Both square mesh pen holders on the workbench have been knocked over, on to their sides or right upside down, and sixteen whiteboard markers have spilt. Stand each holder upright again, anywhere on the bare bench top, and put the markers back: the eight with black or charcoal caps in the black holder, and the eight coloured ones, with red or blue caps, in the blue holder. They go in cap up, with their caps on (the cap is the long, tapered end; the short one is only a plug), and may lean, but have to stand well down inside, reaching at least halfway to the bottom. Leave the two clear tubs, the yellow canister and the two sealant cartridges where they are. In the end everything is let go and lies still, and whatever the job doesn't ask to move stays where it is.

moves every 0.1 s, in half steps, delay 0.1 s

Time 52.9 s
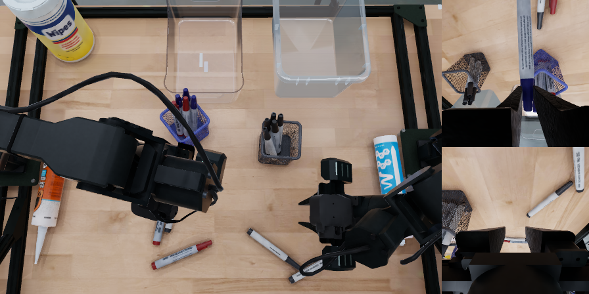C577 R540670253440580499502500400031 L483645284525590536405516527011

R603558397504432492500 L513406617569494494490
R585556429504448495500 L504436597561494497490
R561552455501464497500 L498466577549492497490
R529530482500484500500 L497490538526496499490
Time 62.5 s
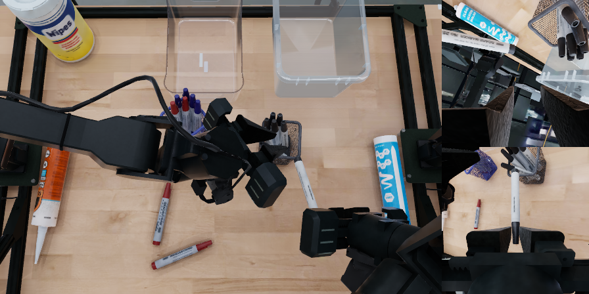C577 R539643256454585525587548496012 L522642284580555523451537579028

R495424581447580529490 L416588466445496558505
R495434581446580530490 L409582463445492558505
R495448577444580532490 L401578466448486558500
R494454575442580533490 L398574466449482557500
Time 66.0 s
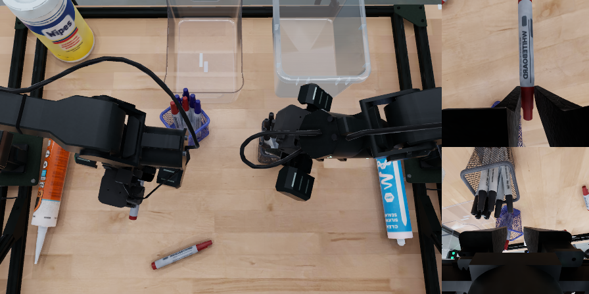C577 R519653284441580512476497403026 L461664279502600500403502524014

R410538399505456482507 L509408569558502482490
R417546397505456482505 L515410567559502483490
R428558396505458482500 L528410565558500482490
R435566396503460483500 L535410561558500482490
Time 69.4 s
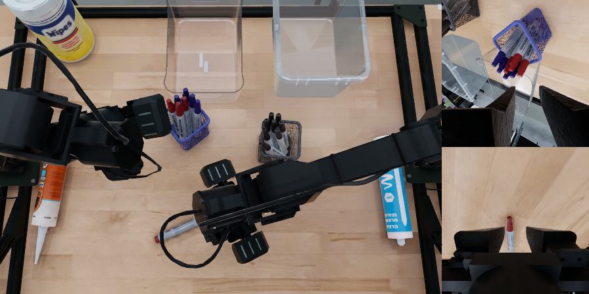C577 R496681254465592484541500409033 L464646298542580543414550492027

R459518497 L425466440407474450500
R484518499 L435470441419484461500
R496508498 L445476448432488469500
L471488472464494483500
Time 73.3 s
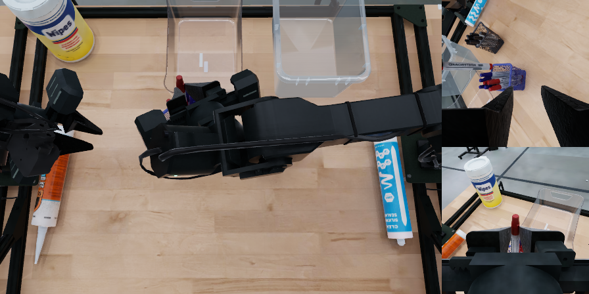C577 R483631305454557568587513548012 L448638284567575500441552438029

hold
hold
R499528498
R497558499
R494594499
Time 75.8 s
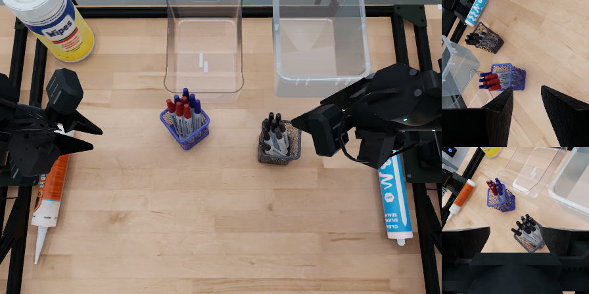C577 R538635294436575516569547555079 L448638284566575500441552438029

R593524462476482504500
R547516480488490504500
R517506493496496501500
R501498502
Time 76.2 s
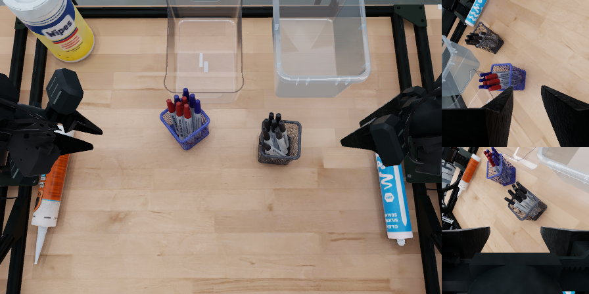C577 R553639288433575498562557554079 L448638284566575500441552438029

hold
hold
hold
hold
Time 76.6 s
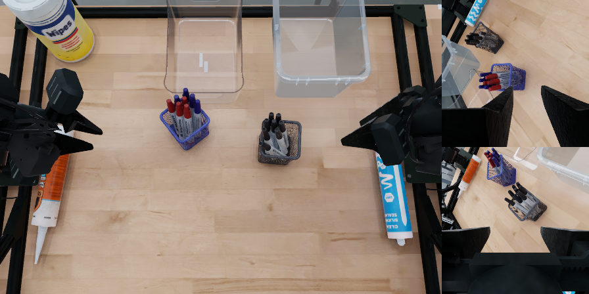C577 R553638288433574499562557554079 L448638284566575500441552438029

hold
hold
hold
hold
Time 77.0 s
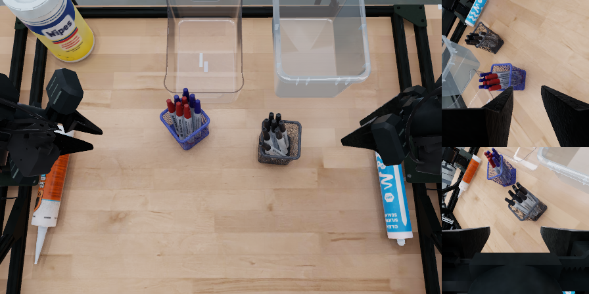C577 R553638288433574499562557554079 L448638284566575500441552438029

hold
hold
hold
hold
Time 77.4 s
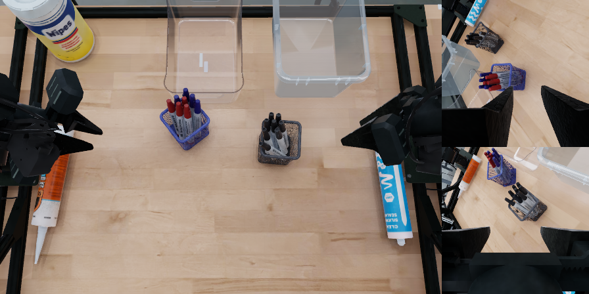C577 R553638288433574499562557554079 L448638284566575500441552438029

hold
hold
hold
hold
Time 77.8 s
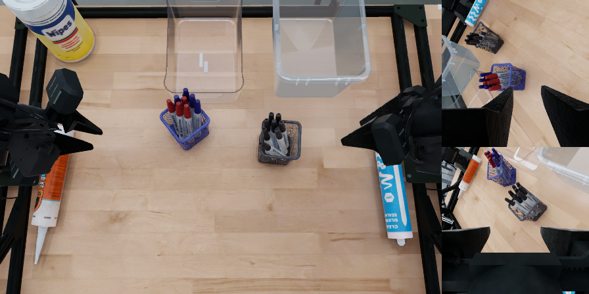C577 R553638288433574499562557554079 L448638284566575500441552438029

done
